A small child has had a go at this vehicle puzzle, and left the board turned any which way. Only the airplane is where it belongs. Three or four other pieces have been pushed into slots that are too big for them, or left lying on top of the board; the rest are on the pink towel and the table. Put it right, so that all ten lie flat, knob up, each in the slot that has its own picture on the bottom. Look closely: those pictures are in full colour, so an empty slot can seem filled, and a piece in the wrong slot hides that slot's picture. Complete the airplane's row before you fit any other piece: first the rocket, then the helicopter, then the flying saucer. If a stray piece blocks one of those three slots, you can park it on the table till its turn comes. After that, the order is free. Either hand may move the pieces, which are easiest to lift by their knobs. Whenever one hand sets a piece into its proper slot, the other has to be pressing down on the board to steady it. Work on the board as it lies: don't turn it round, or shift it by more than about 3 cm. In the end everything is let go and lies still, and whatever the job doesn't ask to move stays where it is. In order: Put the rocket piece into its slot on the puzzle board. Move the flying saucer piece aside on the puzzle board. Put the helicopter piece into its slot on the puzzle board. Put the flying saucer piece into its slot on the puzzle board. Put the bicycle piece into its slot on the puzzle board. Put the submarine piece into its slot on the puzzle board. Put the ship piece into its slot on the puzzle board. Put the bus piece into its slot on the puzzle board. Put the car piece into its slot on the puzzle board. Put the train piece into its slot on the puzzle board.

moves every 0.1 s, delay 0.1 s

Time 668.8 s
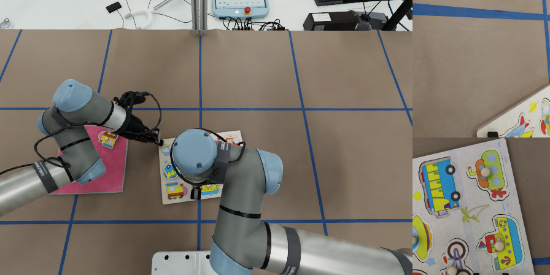C570 R498664273500600500487500401029 L467672305552585492584447487000

R445504531500542500500
R460508523500530500500
R472510516500520500500
R483510510500512500500
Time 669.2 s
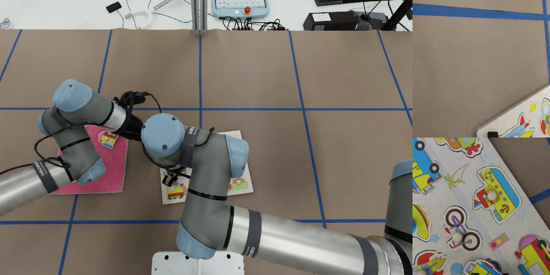C570 R484666281500600500452500412029 L467672305552585492584447487000

R491510506500506500500
R495507504500503500500
R498505502
R499503501
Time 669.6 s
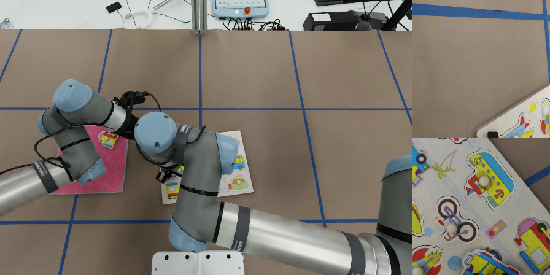C570 R482668282500600500448500415029 L467672305552585492584447487000

R499501501
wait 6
R499503500
R498505499
R498508499
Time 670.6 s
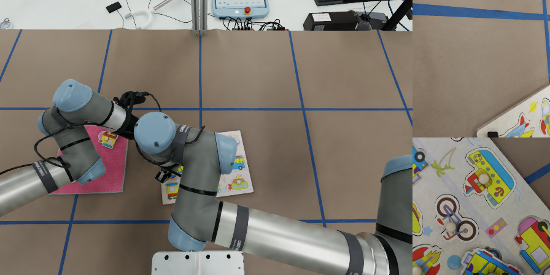C570 R481668282500600500447500415029 L467672305552585492584447487000

R497511498
R498510498
R498509498
R499506499
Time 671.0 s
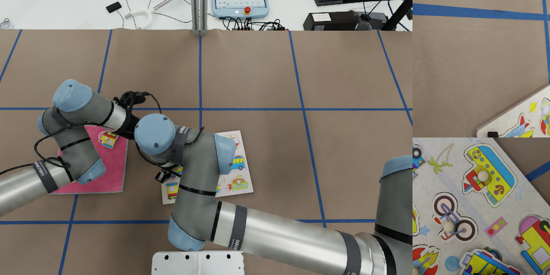C570 R481670282500600500447500415029 L467672305552585492584447487000

R499504499
R500502499500500500471
R500501499500500500471
R500500499500500500471
